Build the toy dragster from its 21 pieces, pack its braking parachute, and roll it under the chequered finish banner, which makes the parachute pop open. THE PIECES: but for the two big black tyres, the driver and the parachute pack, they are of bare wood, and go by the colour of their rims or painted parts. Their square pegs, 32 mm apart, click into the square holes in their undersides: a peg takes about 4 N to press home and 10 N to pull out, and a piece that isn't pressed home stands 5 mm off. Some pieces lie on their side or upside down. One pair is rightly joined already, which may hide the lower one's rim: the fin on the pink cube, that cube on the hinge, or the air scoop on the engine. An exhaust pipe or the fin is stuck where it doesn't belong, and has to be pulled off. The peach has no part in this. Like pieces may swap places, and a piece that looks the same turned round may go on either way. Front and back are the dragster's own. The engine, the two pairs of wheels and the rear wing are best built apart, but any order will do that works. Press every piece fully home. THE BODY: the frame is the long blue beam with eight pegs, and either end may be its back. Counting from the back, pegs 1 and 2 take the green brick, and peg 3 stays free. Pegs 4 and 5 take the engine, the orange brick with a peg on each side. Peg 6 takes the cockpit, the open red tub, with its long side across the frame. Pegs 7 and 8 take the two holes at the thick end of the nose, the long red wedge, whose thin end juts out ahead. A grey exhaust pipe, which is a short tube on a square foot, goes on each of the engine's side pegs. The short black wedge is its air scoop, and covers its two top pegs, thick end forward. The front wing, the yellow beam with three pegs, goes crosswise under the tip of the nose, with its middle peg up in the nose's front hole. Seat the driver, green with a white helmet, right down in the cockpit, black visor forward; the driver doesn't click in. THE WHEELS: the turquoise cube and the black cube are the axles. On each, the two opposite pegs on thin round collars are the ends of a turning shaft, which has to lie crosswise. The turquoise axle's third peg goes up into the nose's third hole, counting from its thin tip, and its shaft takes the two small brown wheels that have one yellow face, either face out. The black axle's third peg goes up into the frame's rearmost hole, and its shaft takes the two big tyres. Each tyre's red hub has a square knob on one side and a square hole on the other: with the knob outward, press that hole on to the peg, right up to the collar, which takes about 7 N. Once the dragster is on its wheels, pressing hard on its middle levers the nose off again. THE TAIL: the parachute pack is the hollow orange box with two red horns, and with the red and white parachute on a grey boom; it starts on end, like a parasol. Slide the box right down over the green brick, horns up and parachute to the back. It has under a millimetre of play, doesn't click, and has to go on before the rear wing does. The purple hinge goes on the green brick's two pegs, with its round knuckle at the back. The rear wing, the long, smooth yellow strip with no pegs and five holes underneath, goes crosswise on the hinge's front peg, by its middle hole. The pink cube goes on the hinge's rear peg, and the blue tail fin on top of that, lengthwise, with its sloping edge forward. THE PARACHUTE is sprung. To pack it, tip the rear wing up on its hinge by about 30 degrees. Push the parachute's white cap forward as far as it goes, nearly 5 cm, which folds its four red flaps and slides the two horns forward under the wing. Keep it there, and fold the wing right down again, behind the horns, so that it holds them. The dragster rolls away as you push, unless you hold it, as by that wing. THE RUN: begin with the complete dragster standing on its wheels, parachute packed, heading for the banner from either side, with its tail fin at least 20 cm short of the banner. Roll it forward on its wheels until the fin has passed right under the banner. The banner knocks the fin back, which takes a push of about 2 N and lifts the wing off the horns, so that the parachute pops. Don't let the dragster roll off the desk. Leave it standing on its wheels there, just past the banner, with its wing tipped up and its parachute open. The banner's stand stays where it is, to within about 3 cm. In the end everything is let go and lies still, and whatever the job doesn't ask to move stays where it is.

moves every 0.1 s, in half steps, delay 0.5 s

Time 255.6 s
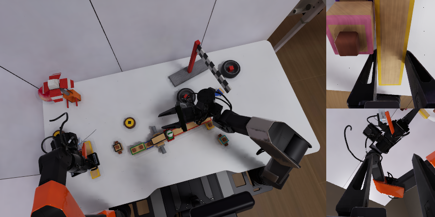C574 R494665280404522481529558423046 L424697239504599490590501543031

L506436507
L502436508502496501490
L500442506502492501490
L496462507503480503490
L492480508503468503490
L491490511501464504490
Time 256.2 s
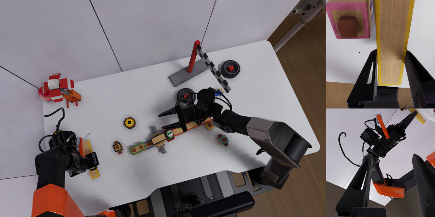C574 R494665280404522481529558423046 L426690239504599489590501543031

L489492511501464504490
L490496515501464502490
L488498516501464502490
L486500516503464503490
L486500516503464503490
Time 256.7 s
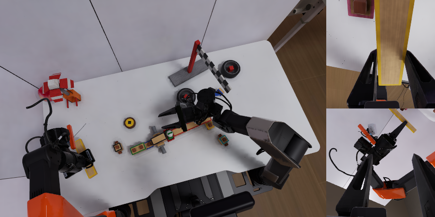C574 R494665280404522481529558423046 L425680241504600491582502558031

L485502521502464501490
L484504525503464503490
L484506525503462503490
L484506523502464501490
L484506523502464501490
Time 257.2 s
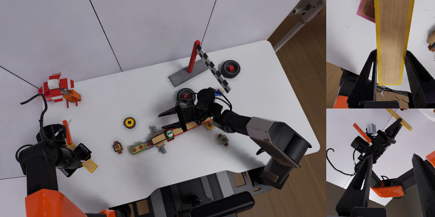C574 R494665280404522481529558423046 L423679244503600493559504581031

L483508521502464501490
L486510523502464501490
L486510523502464501490
L485512521504464501490
L485512521504464501490
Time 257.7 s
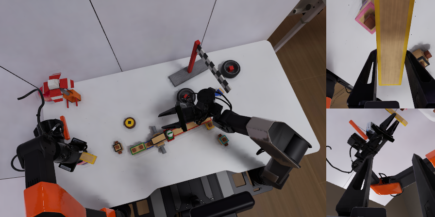C574 R494665280404522481529558423046 L420680250503600496529503596031

L486512516502464501490
L488514516502464501490
L489514513502464501490
L491516511502464499490
L491516507502470499490
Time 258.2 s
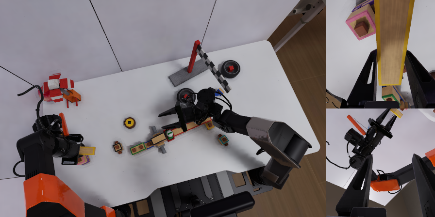C574 R494665280404522481529558423046 L417683255503600498497502600031

L493516504502474499490
L498514501500486500490
L501514498
L503516497
L505518496
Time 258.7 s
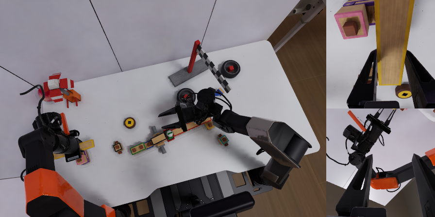C574 R494665280404522481529558423046 L415685258502600501466499594031

L503512497
L503504497
L500500500
hold
hold
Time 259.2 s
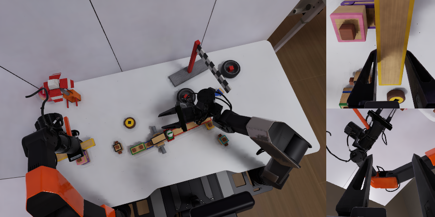C574 R494665280404522481529558423046 L415689259502600501458499591031

hold
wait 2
L502506493499500504490
L505510488498500507490
L507508490
L506508492
